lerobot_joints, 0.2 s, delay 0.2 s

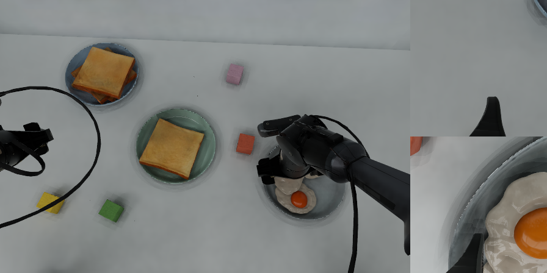R joints 28 107 -58 -12 49 27, 280 -182 32, 1 -17 -99, 18 -97 17, 80. L joints 3 67 -40 9 36 -26, 283 331 162, 49 13 -86, 35 -93 6, 59. Camera 101 -3 697, 36 2 -93, 4 -100 0
{"right_j1.pos": 28.1, "right_j2.pos": 106.8, "right_j3.pos": -57.7, "right_j4.pos": -12.1, "right_j5.pos": 49.1, "right_j6.pos": 26.7, "right_grip.pos": 80, "left_j1.pos": 3.0, "left_j2.pos": 67.2, "left_j3.pos": -40.0, "left_j4.pos": 9.1, "left_j5.pos": 35.7, "left_j6.pos": -26.2, "left_grip.pos": 59}

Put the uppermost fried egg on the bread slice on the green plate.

{"right_j1.pos": 28.0, "right_j2.pos": 108.1, "right_j3.pos": -56.9, "right_j4.pos": -12.7, "right_j5.pos": 46.3, "right_j6.pos": 27.0, "right_grip.pos": 80, "left_j1.pos": 3.0, "left_j2.pos": 67.2, "left_j3.pos": -40.0, "left_j4.pos": 9.1, "left_j5.pos": 35.7, "left_j6.pos": -26.2, "left_grip.pos": 58}
